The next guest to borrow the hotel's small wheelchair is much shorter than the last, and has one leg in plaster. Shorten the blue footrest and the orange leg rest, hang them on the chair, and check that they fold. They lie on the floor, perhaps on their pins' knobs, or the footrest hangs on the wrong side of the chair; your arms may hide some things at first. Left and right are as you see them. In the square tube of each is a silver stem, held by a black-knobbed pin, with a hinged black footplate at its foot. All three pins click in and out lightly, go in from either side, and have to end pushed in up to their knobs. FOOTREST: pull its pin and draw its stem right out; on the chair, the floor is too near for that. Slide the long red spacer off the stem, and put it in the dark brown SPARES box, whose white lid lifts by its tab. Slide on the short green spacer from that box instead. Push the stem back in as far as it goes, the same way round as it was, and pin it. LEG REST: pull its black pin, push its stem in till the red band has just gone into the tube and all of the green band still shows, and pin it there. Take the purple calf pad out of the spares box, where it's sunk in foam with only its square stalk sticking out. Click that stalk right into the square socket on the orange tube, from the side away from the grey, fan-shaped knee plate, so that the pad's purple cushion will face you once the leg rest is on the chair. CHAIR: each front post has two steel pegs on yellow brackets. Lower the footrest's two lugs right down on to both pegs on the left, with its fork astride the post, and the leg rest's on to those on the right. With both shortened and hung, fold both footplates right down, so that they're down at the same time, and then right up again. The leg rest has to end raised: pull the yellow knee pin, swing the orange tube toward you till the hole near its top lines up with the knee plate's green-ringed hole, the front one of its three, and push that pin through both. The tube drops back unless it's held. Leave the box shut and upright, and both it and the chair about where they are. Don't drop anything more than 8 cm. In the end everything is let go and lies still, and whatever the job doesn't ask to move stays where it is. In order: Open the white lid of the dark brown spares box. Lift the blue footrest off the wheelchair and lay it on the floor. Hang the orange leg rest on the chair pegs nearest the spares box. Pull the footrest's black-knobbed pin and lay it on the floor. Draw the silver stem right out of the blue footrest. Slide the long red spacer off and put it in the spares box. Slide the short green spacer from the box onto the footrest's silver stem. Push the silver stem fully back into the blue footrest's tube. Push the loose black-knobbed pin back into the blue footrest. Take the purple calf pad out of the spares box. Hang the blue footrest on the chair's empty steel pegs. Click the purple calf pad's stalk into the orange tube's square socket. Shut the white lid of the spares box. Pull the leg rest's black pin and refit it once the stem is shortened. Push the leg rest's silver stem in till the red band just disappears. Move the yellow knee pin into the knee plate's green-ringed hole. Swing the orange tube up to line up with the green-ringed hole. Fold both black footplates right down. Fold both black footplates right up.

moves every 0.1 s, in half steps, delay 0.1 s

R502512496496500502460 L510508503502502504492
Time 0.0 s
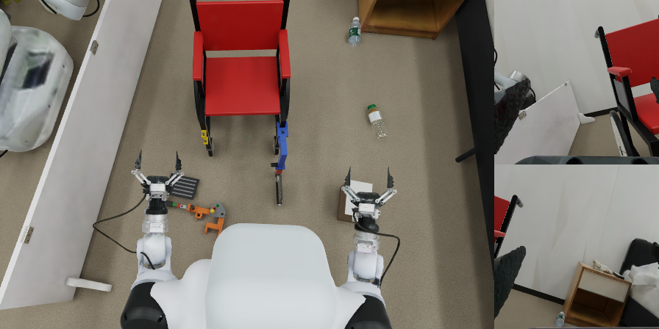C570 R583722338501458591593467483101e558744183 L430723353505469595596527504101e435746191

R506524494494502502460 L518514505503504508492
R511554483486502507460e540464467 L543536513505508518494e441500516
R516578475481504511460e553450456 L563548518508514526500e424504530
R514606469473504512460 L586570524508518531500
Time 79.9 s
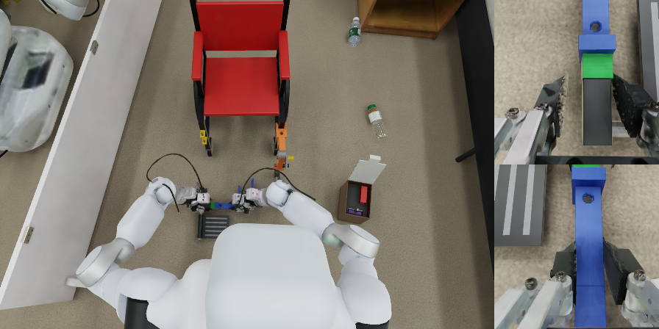C570 R475853336434575502503500600022e577752277 L457853338552586503498504400040e392745261

R506500504 L492504495
R506500504 L492504495
R506502504 L492504495
R506502504 L478478496
R504502504 L466452496
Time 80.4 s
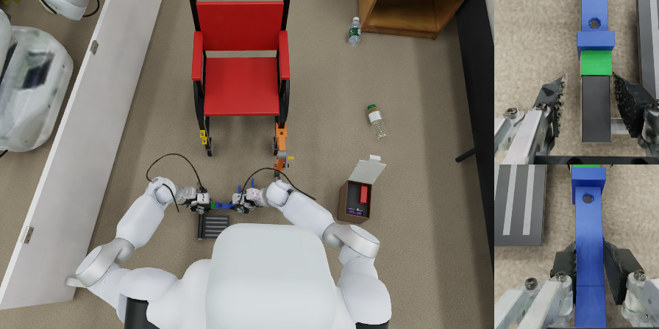C570 R475853336434575502503500600022e577752277 L456852337551586502498503400041e391744261

R504502504 L462442505502502502500
R504502504 L472444506502506504500
R504500504 L487470511509518519493
R504500504 L494490525516530533493
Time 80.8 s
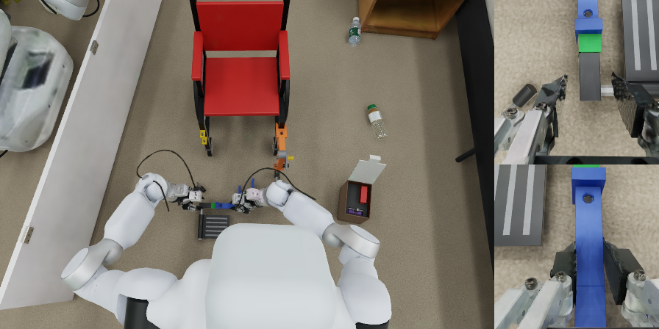C570 R476853336434575502503500600022e577752277 L448843338547588501494504400041e386739261

R504500504 L512500531519540539494
R504500504 L512506533517542543500
R504500504 L514508533517542543500
L512510533519542543500
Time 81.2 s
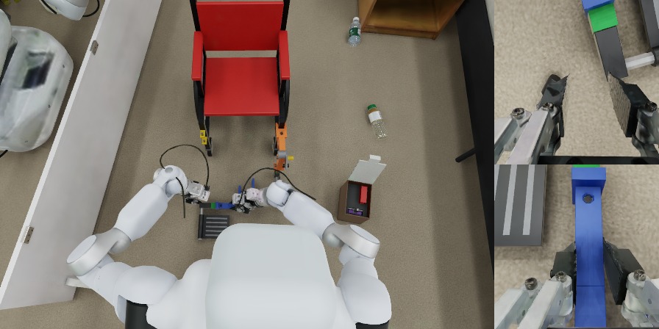C570 R476853336434576502503500600022e577752277 L447844344519598504465510407035e388739269

L510512531519542543500
L510512529517542545500
L510510527517536539500
L508510524515532535500
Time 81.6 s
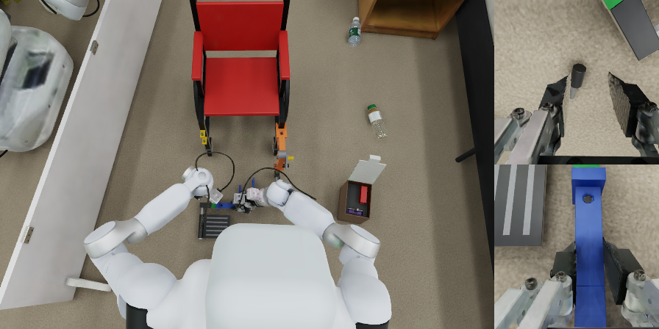C570 R476853337435576502503500600022e577752277 L449846351490598516437507423035e395741279

L499508514510522525500
L503506510505514514500
L496502506503504508500
hold
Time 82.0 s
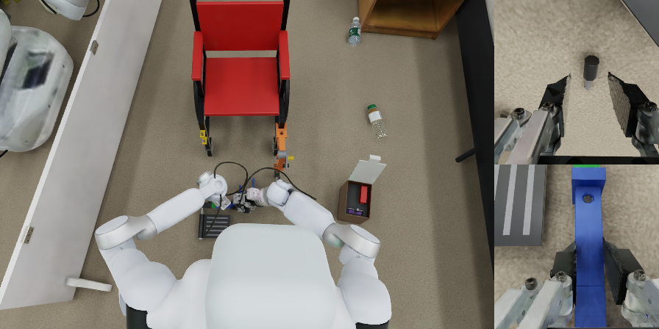C570 R476853337435576502503500600022e577752277 L449847354478594525426501433035e400742283

hold
hold
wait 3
L496508500500502500500
L492516503
